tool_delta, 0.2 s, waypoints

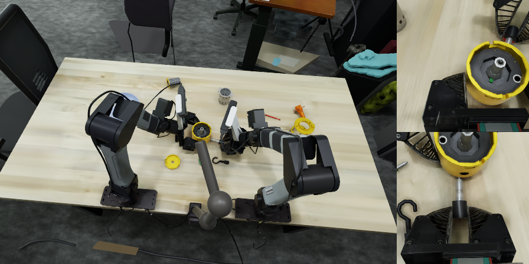R 121 828 425, -58 77 28, 32 -9 94, 22. L 28 819 465, 87 50 6, 7 0 -100, 84. Camera 846, 2 87 50, 100 -2 0

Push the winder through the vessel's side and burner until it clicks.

R505510496498502499495 L500500500500500500492
